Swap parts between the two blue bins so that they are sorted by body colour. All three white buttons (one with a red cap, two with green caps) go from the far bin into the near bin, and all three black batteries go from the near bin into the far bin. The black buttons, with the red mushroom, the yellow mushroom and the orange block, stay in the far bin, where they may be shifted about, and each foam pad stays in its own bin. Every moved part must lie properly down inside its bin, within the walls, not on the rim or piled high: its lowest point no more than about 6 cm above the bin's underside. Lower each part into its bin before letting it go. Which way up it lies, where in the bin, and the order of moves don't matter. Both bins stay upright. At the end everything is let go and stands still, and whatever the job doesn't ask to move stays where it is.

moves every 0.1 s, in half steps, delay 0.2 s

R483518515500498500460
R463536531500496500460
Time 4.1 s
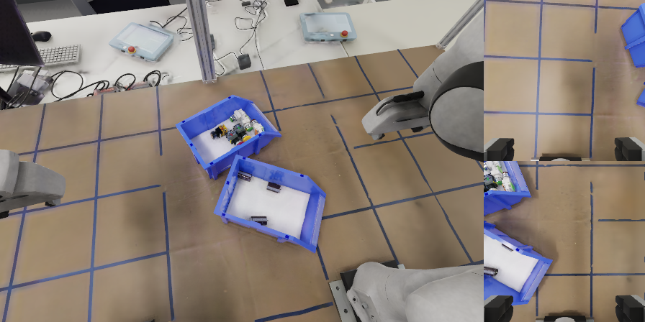C566 R582606312500600500598500520078e607534198 L400608273502600500597498524078e426535157

R457542536500496500472
R460540534500496500494
R462532533502496502510
R454542535
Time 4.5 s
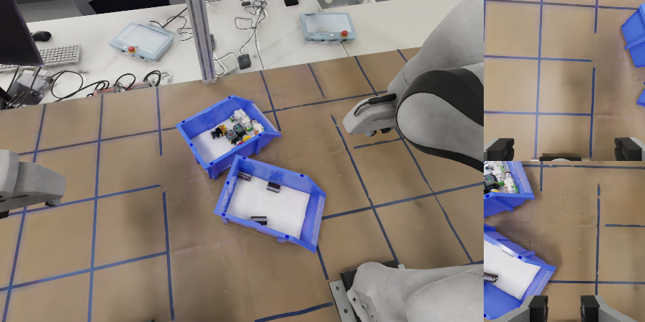C566 R575614318501600500597499523035e605531207 L400608273502600500597498524078e426535157

R453546539500496500500
R455542539500494500500
R455538539
R455542537500496502500
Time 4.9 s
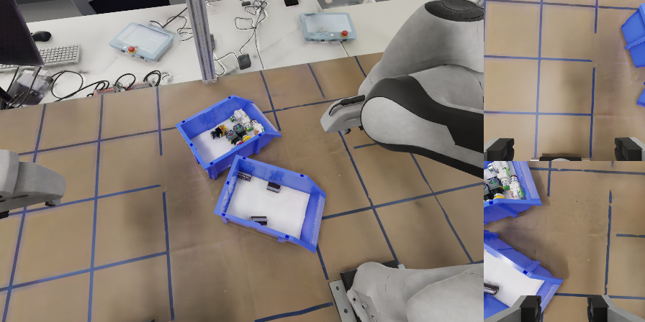C566 R566623325500600500597500526035e601528219 L400608273502600500597498524078e426535157

R455544539
R455542537500494502500
R455540539
R455540537502496500500
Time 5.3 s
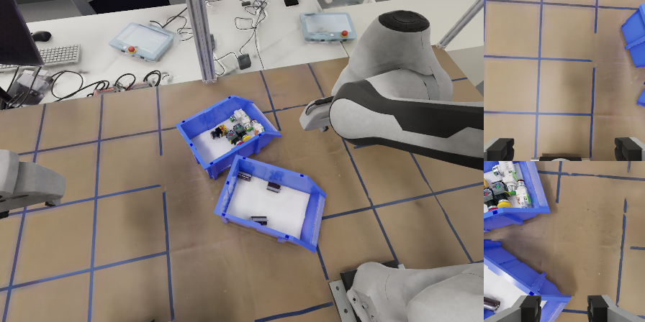C566 R557632333499600500596501529035e597527233 L400608273502600500597498524078e426535157

R455542537502496500500
R457544538500494500500
R455542539
R457542540500496500500
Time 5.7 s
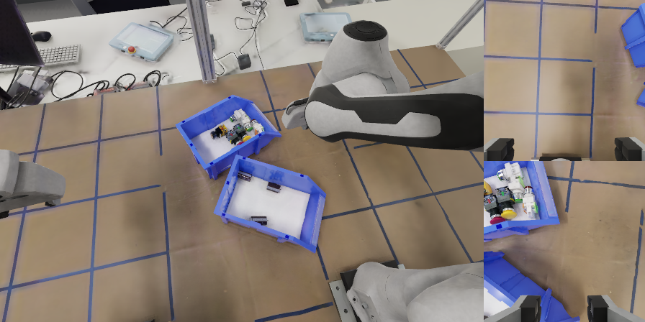C566 R548641340498600501595501532035e591529247 L400608273502600500597498524078e426535157

R455542539502494500500
R455542537
R455542539500496500500
R457544540500494500500
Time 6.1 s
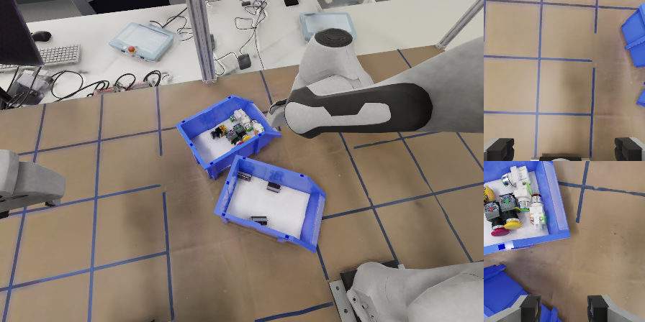C566 R539649348498600501593502535035e586533260 L400608273502600500597498524078e426535157

R457542540
R457544538502496500500
R455542537502496498500
R457540538500496498500
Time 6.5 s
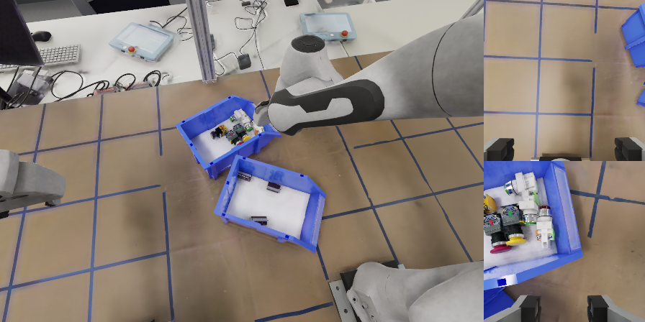C566 R530659355497600501592502539035e581540271 L400608273502600500597498524078e426535157

R462536535500496500500
R474524525
R482520519500496500500
R482516517
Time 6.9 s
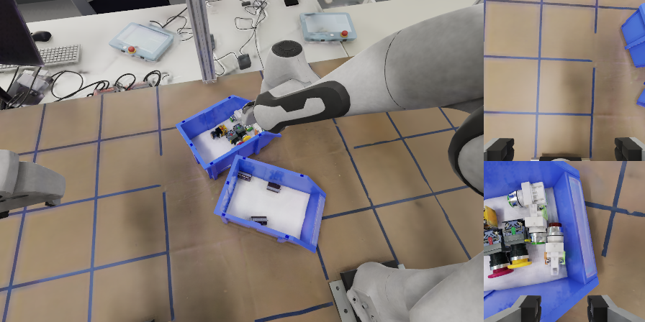C566 R522666362497600501591502541035e576547280 L400608273502600500597498524078e426535157

R480518516
R485516513
R490512510
R492508510500498498500
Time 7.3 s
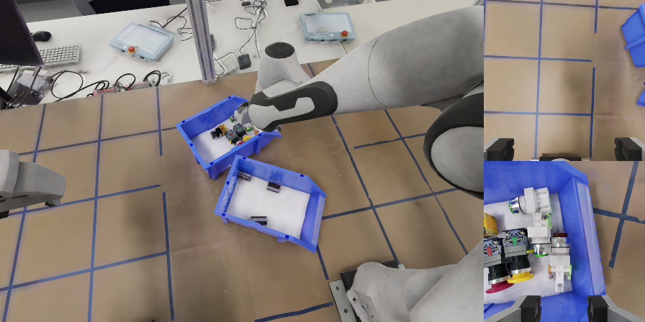C566 R519669364497600501591503542035e574551283 L400608273502600500597498524078e426535157

R492510510
R490510508
R490510508
R494506507
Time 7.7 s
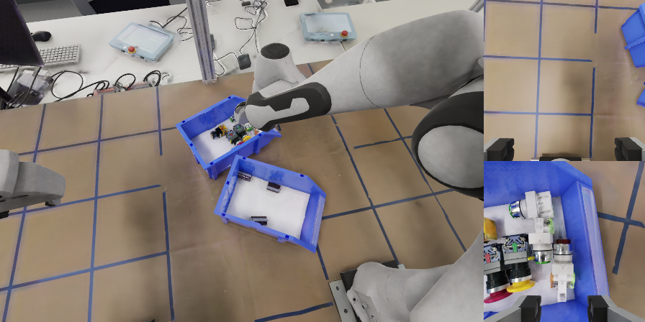C566 R517671366497600501590502543035e573553285 L400608273502600500597498524078e426535157

R497502503
hold
hold
hold
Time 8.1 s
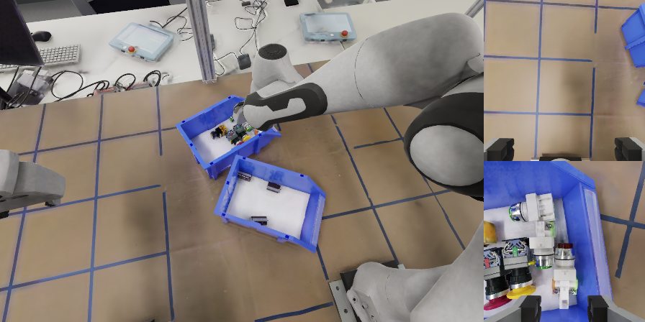C566 R516672367497600501590502543035e572554286 L400608273502600500597498524078e426535157

R502506502
R499512504
R497514505
R497514505502498502500
R497512505
R499510504
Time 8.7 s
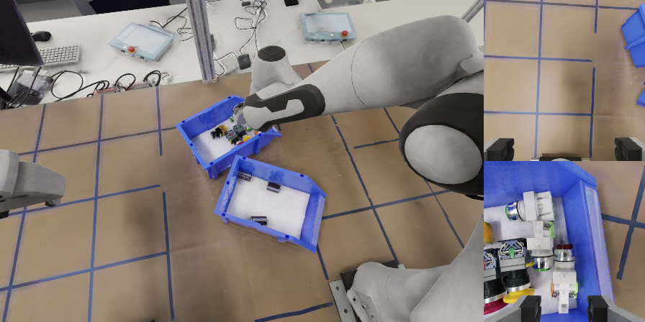C566 R516674367497600501590502543035e571555287 L400608273502600500597498524078e426535157

R499512504
R497512505
R497512503
R497512505
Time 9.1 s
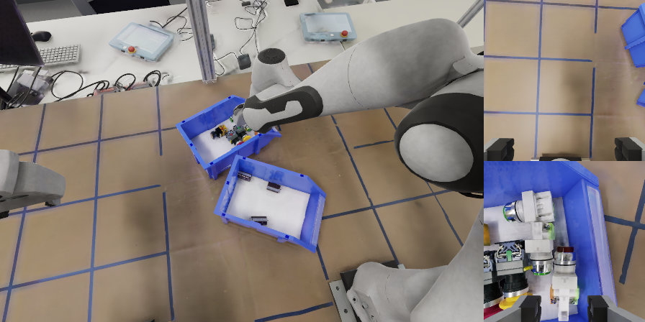C566 R516676368497600501590502543035e571557288 L400608273502600500597498524078e426535157

R499512506
R499512506
R497514503
R497514503500500502500
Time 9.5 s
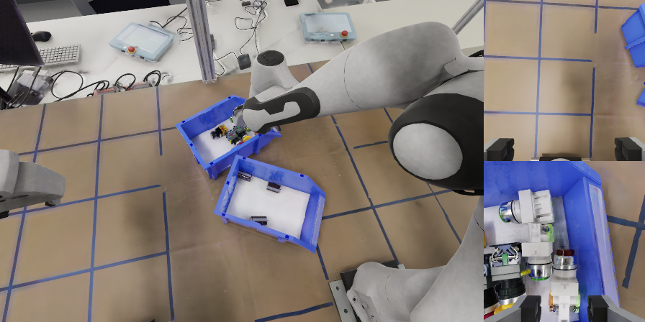C566 R515679368497600501590502543035e570558289 L400608273502600500597498524078e426535157

R497512503
R497512503
R497512503
R498510502
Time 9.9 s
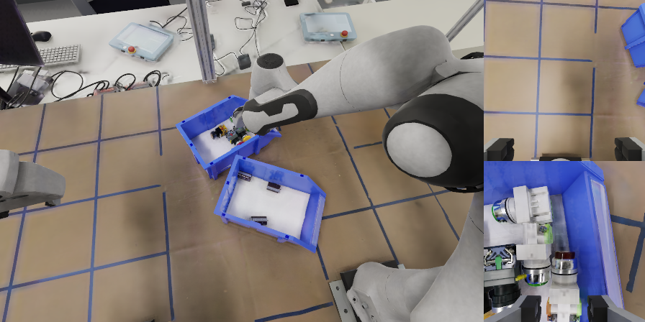C566 R515681369496600501590503543035e570560290 L400608273502600500597498524078e426535157

R498514502
R498514502
R498512502
R498512502
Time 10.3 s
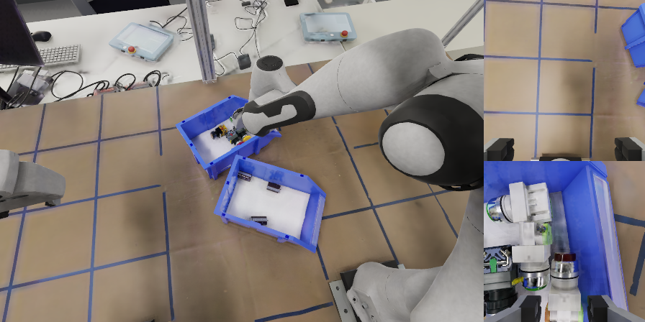C566 R515683369496600501590503543035e569561291 L400608273502600500597498524078e426535157

R498512502
R500512502
R500512502
R500510502
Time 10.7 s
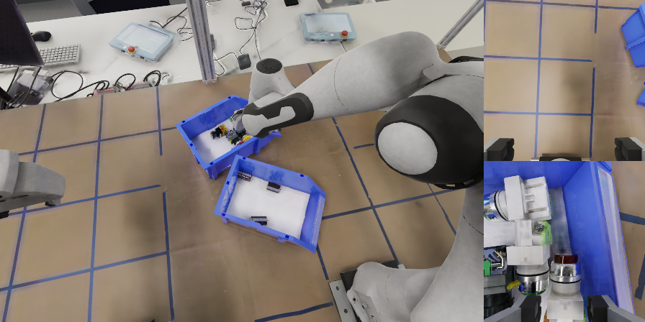C566 R515686369496600501590503543035e569563292 L400608273502600500597498524078e426535157

R500508502500500500465
R499506504500500500465
R499502504500500500473
R500502502500500500473
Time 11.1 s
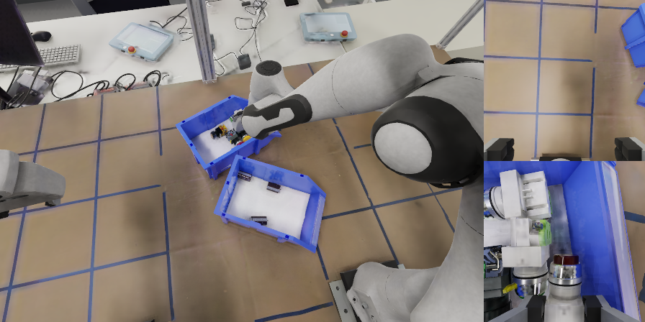C566 R515687369496600501590503543027e569563292 L400608273502600500597498524078e426535157

R500502502500500500473
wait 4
R502462500
R504424501
R505388497
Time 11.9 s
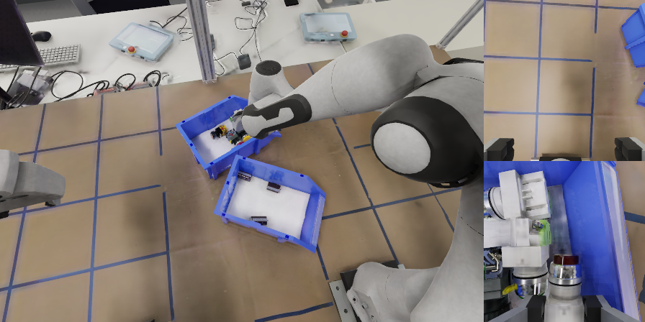C566 R514686369496600501590503543027e570561291 L400608273502600500597498524078e426535157

R504382491
R503392484
R506394481
R514428456498508500490
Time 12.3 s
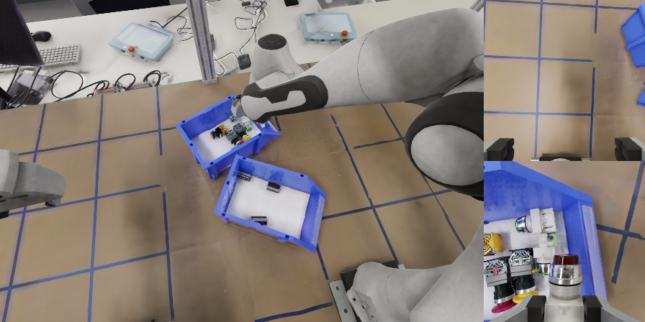C566 R515662370496600502590503543027e573551283 L400608273502600500597498524078e426535157

R520462435497514497490
R524488425497514497490
R522490429498514498490
R525488430498514498490
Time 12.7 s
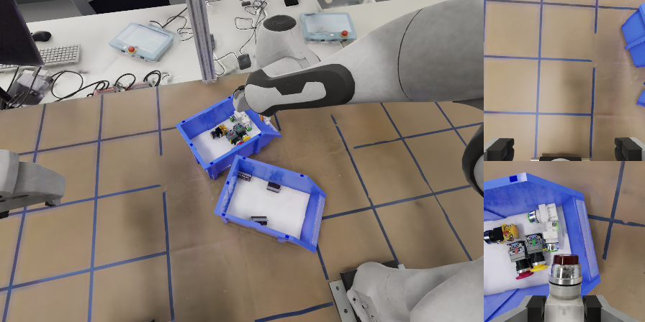C566 R518652359498600500593502536027e577542273 L400608273502600500597498524078e426535157

R525498423499514496490
R515502450498508498490
R516498452498508498490
R522498445498514498490
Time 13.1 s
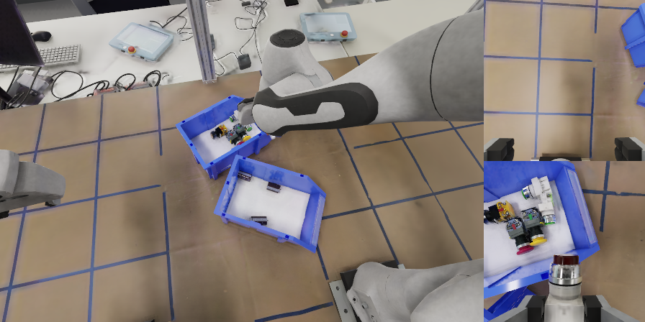C566 R522651346500600499596500528027e580536264 L400608273502600500597498524078e426535157

R527498422498514498490
R514496446500508498490
R514498452498510498490
R520502445497514497490
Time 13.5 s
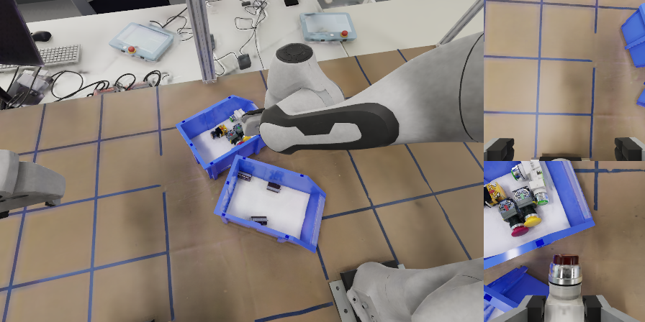C566 R526650335501600498598499520027e583533257 L400608273502600500597498524078e426535157

R527500422497514497490
R516494446500508498490
R514496452500508498490
R520502443498512498490
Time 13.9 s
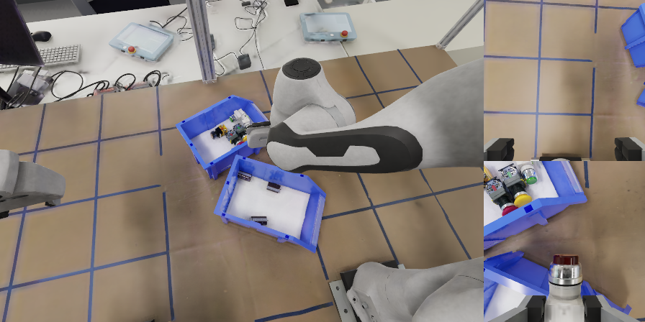C566 R529650324503600496599497511027e586530250 L400608273502600500597498524078e426535157

R527502422497514497490
R516496446498510498490
R514498452498510498490
R520502443498512498490
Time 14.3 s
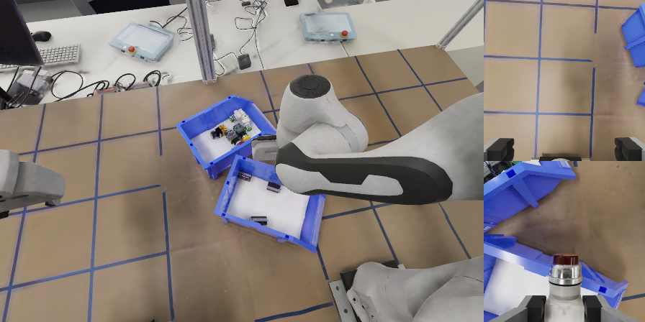C566 R533650313505600495600496503027e589528242 L400608273502600500597498524078e426535157

R527500422499514496490
R518496447500510498490
R516498452498510498490
R520502445497512497490
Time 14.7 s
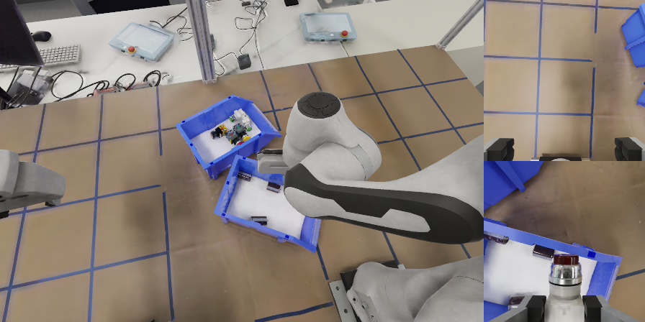C566 R536650302506600494600493494027e593527233 L400608273502600500597498524078e426535157

R527500422497514495490
R516496446500510498490
R518508453498508498490
R522522447497512497490
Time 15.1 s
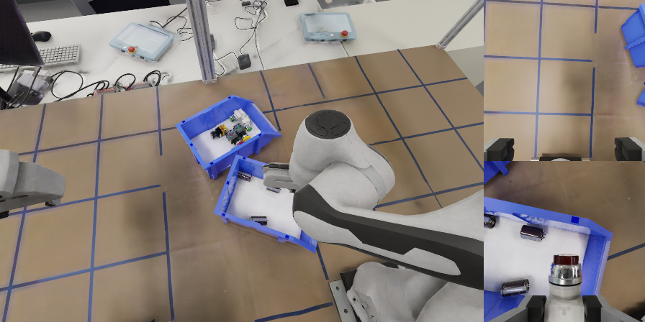C566 R540650291507599491599491486027e597527225 L400608273502600500597498524078e426535157

R525528430499514496490
R514542452502508498490
R509562477
R505580495498504500490
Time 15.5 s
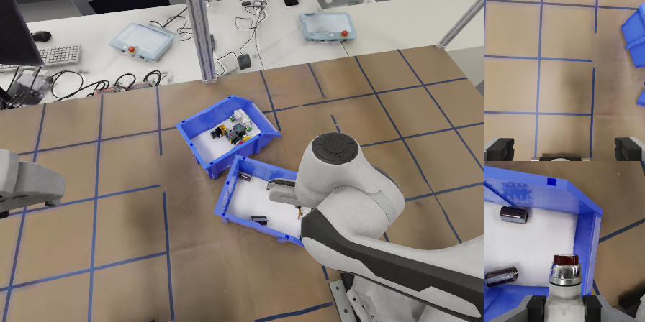C566 R543655280509599490597489479027e598527223 L400608273502600500597498524078e426535157

R505550497
R505542497
R505548497
R507568497
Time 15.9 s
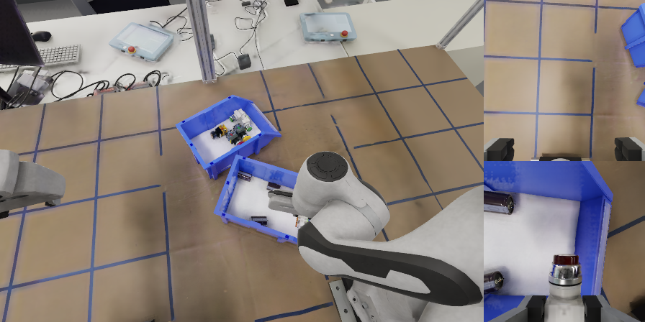C566 R543667280508599489597489477027e590528235 L400608273502600500597498524078e426535157

R504556499
R502532500
R503524497
R507526495
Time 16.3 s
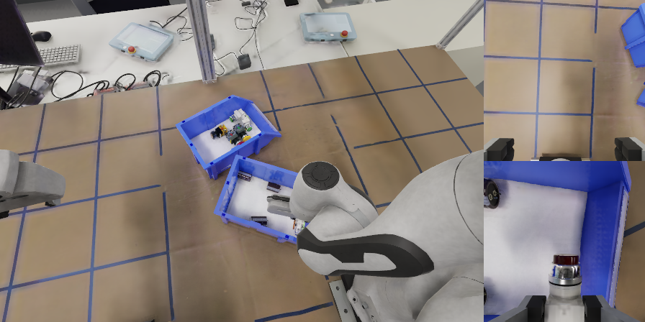C566 R544678279508599489597489477027e583530246 L400608273502600500597498524078e426535157

R507524497
R504516499
R503512497
R505514497
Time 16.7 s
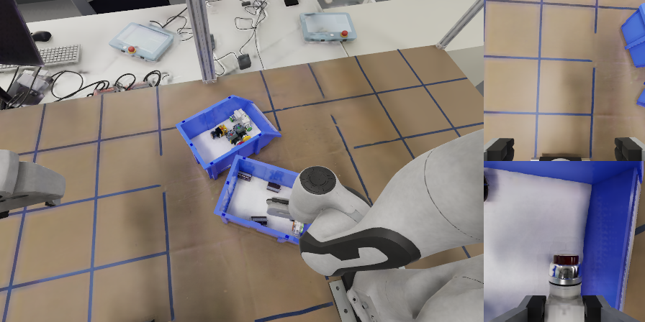C566 R544683279509599489597489477027e580532252 L400608273502600500597498524078e426535157

R505516497
R503514497
R503508497
R503502497
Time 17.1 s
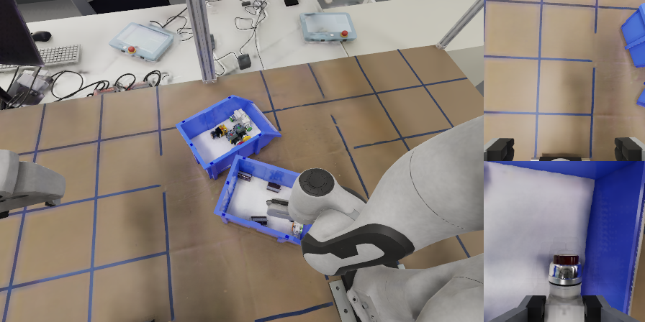C566 R545686279509599489597489477027e578533255 L400608273502600500597498524078e426535157

R503498497
R503498497
R503498497
R503500497
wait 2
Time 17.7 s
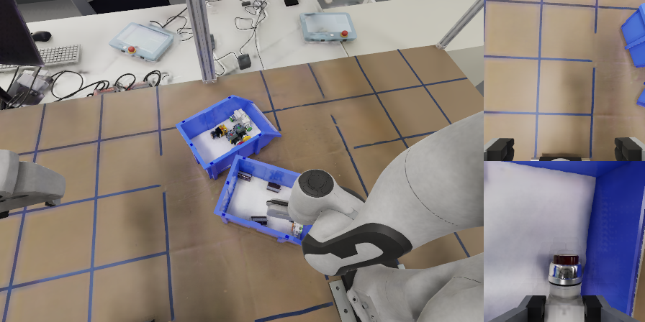C566 R545686279509599489597489477027e578534256 L400608273502600500597498524078e426535157

hold
hold
R500500500500500500514
R500500500500500500510
R500500500500500500510
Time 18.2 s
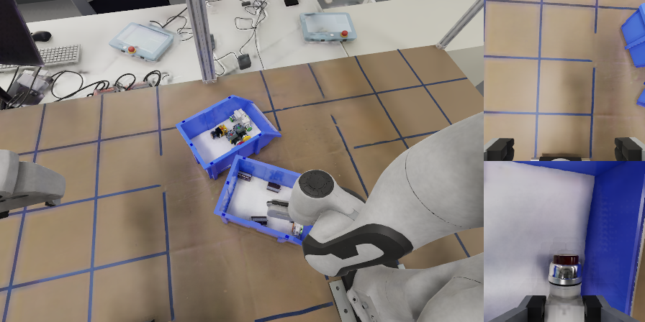C566 R545686278509599489597489477027e578534256 L400608273502600500597498524078e426535157

hold
hold
hold
hold
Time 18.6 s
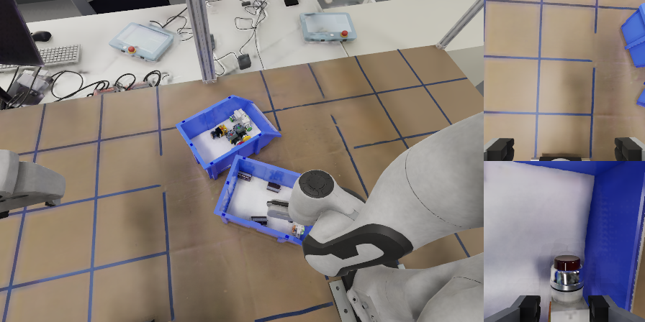C566 R545686278509599489597489477036e578533256 L400608273502600500597498524078e426535157

hold
R487470503500498502500
R476442507497498503500
R453444510492498507500
R437470507487498512500
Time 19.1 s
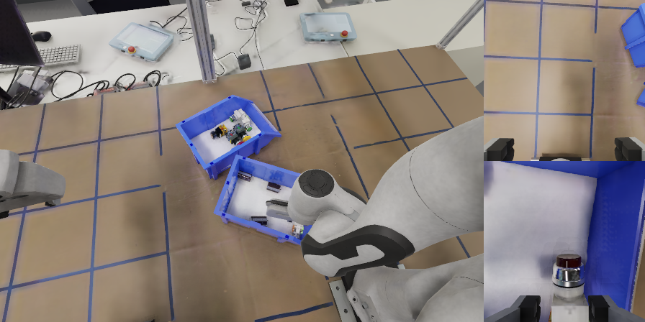C566 R542681279507599489597490478036e579532253 L400608273502600500597498524078e426535157

R441498506487498512500
R445502507488498510500
R446498505490498510500
R444500502488498510500
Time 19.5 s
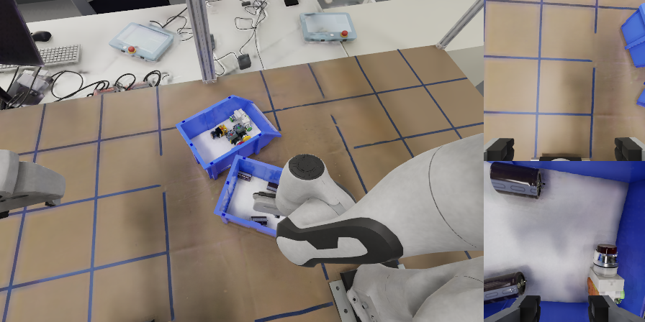C566 R531677281501598482598495480036e580531249 L400608273502600500597498524078e426535157

R465504503490498506500
R474502505495500505533
R475500503495500505533
R475500501495498505519
